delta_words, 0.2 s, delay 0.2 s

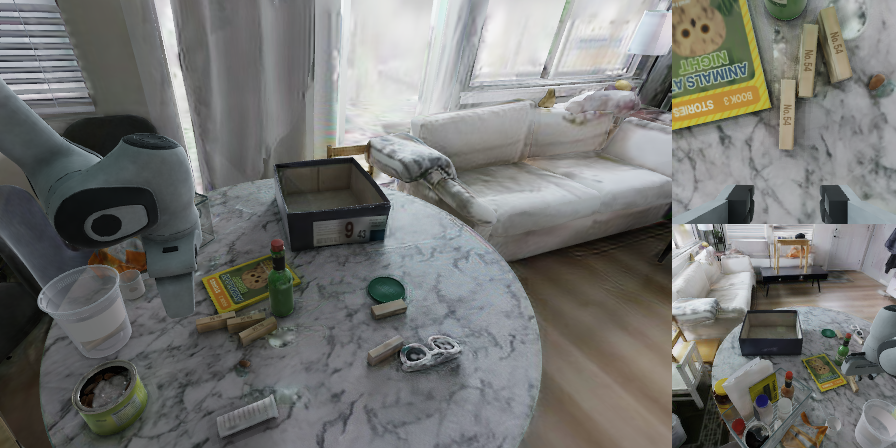R -259 459 449, -5 100 -1, 36 1 -93, 37. Camera 568, 2 56 83, 100 -3 0

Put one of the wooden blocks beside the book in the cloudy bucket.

R right 8 down 28 away 2 cw 2 tipright 3
